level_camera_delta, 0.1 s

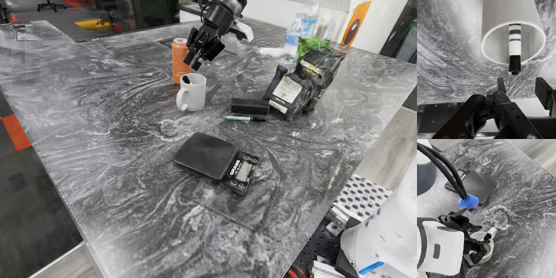R -32 270 652, -50 79 -36, 58 0 -81, 41. Camera 420, 4 65 76, 100 -6 0

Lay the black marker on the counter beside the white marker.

R488520489500503500499
